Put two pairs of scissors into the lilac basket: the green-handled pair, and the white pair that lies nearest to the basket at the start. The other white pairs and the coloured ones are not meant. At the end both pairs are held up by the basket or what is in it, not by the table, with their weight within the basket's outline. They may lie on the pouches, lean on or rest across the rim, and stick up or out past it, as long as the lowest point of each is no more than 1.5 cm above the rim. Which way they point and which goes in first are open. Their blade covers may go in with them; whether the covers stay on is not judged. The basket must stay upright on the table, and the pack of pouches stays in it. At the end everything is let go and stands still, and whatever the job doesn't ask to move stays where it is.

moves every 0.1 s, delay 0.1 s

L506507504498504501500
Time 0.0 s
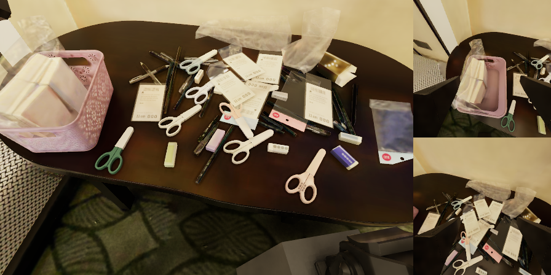C556 R534536340488566574599500516085 L422537325490567574599499514087

L524524515494514502500
L549547525489527504500
L572567527486539505500
L585579517486545505500
L588582503487546505500
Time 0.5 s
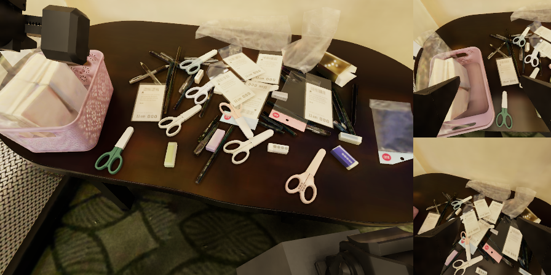C556 R534536340488566574599500516085 L444558333514578561596504473087

L580577489488543504500
L563561483491535502500
L539537485495522501500
L516515493498509500500
L503502499
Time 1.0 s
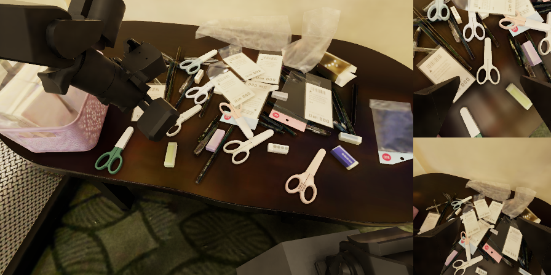C556 R534536340488566574599500516085 L474588327539587532565499424087

hold
hold
hold
hold
L501506502500500500460
L503512503500500500460
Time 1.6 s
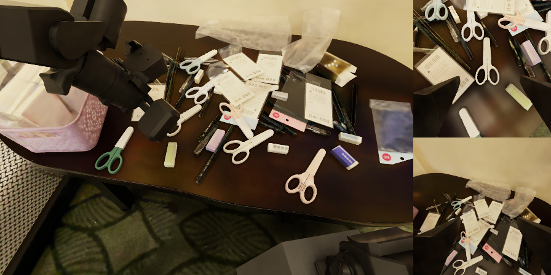C556 R534536340488566574599500516085 L475588327539587532565499424079

L503515502500500501460
L503515502500500501473
L503515502500500500494
L502514503
L502513503
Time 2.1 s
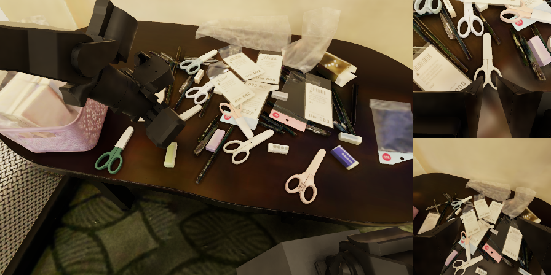C556 R534536340488566574599500516085 L476595328539587532564500423020

L503512502
L502510501
L502508501
L501508501
L501507501
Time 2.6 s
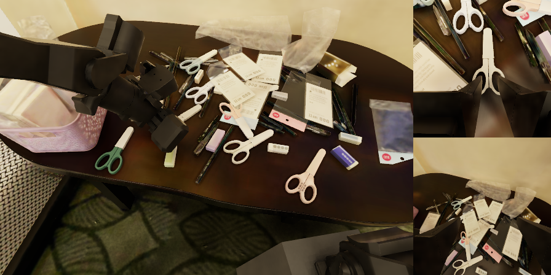C556 R534536340488566574599500516085 L477600329539587532564499423022

L501505501
L501503500
L500502500
L499501500500500501479
L499501500500500501479
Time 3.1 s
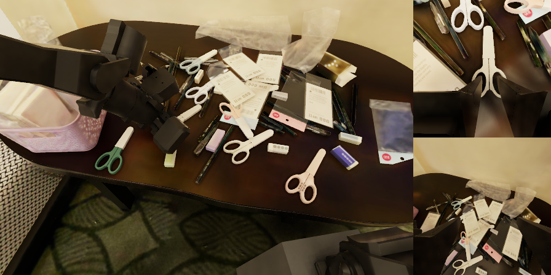C556 R534536340488566574599500516085 L477602329539587532564500423016

L500502499500500500490
L500501499500500500491
L500500499499500500491
hold
L500494500
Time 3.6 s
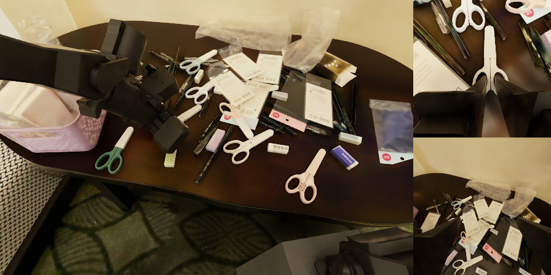C556 R534536340488566574599500516085 L477602329538587532564500424010

L500488500
L500485500
L500483501
L500486501
L500491502
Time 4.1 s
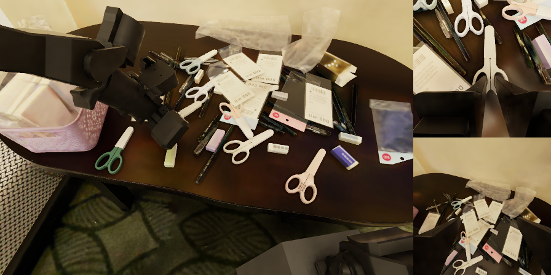C556 R534536340488566574599500516085 L477596329538587531564499423010

L500497501
L500498501
L500498501
L500498501
L500498501
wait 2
L498498502501500500491
L494495507502502502491
L488492514502504506491
L482487520503505508491
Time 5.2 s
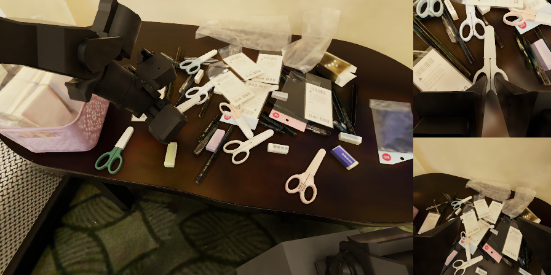C556 R534536340488566574599500516085 L476594331537587532563501423010

L475484523503507511491
L468481526503508513491
L463477526503510514491
L458475523502511515491
L454473521501512516491
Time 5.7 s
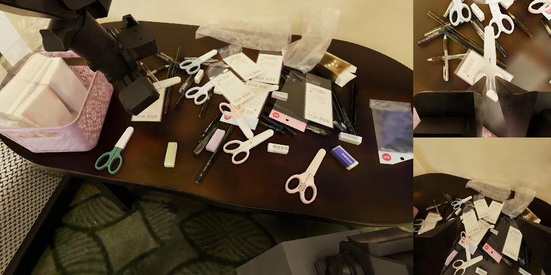C556 R534536340488566574599500516085 L460584345523592532547518414010

L452473517499512516491
L451472512498513515491
L451473506497513514491
L452475501496513514491
L455476498496513513491
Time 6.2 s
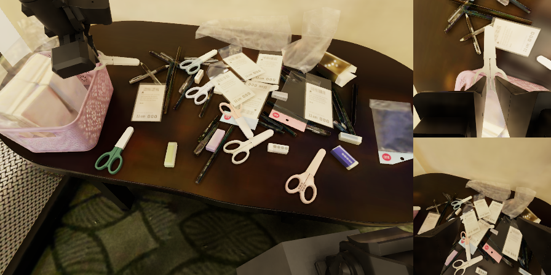C556 R534536340488566574599500516085 L438571351508596527524524406010

L460478494496512511491
L465482492496510509491
L473486492496508507491
L480490494496506505491
L488494496498504503491
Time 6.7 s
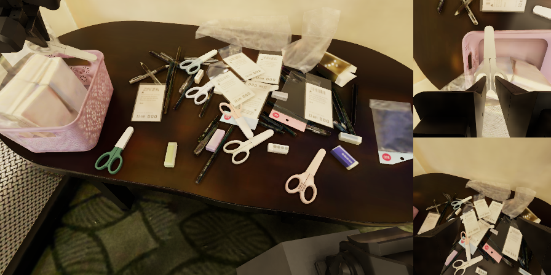C556 R534536340488566574599500516085 L420561348496598520502520402010

L495498498
hold
hold
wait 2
L498503501498499502491
L497506503497498505491
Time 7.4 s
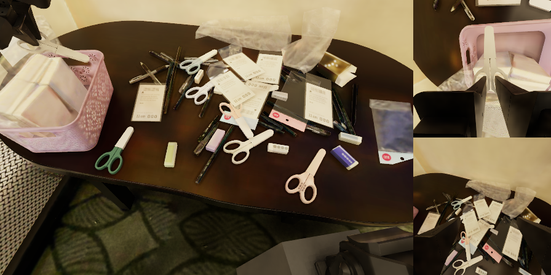C556 R534536340488566574599500516085 L418561348495598519500519402010

L499510504496498507491
L501514503496499507491
L502515502495499507491
L501516501494499507491
L500514502495499506491
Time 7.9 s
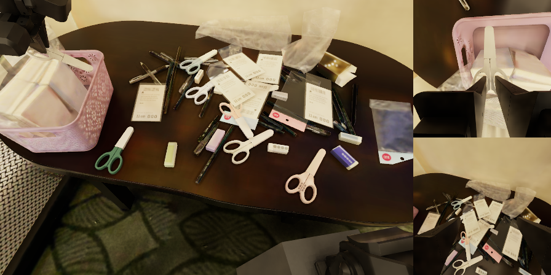C556 R534536340488566574599500516085 L418566349484598512500512401010

L501513502496499505491
L502514502497499505491
L502515502497499506491
L503515502497499506491
L502515502497499505491
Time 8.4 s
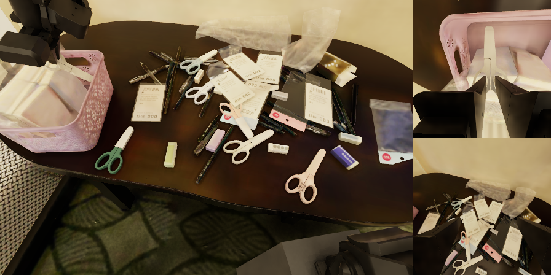C556 R534536340488566574599500516085 L419573349474596505500506400010

L502514502496500505491
L501512502497500505491
L501509502498500504491
L502509501498500503491
L502508501498500502491
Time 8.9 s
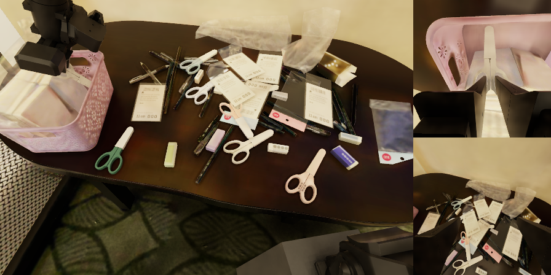C556 R534536340488566574599500516085 L420580350466594501500501400010

L501506501498500502491
L500503501499500501514
L500501500500500501513
L501498500500500500512
L501497500
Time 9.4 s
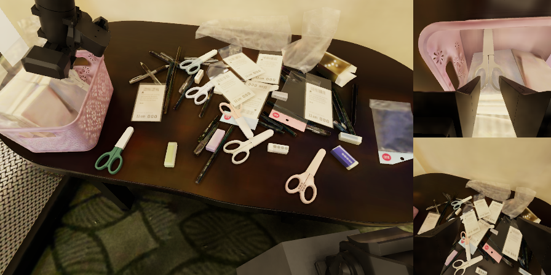C556 R534536340488566574599500516085 L420581350464593499500499400023

L501492500502499500500
L502489500504499501500
L502491501503500501500
L502490501503500500540
L503488500503500500540
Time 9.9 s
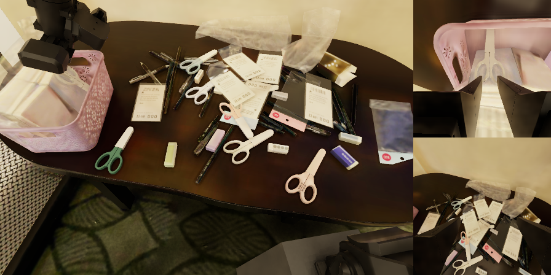C556 R534536340488566574599500516085 L421577351463593503501503400036

L502491500502500500540
L501496500501500500529
L500500500500500500515
hold
hold
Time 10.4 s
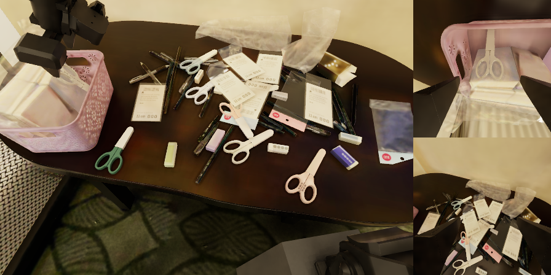C556 R534536340488566574599500516085 L422574351463593505500506400086

hold
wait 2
L501499500
L503498498500504500500
L506496497500508499500
L511495495500511499500
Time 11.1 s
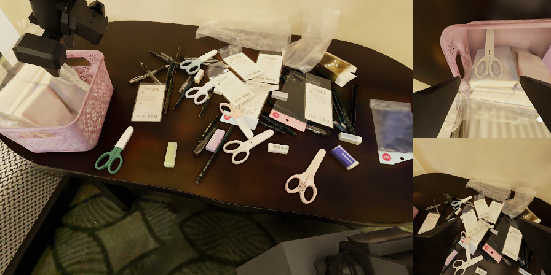C556 R534536340488566574599500516085 L423573350464593507496506400086

L514493493500514499500
L516492490500517499500
L518492487500520499500
L520493484500523500500
L520495481500525500500
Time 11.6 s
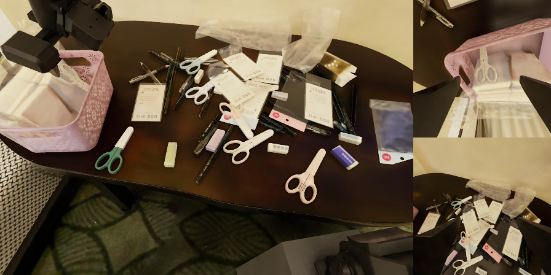C556 R534536340488566574599500516085 L430570345469594515470506405086

L521496478501526500500
L522498474501527501500
L521500472501528502500
L520503470502529502500
L518507468503529502500
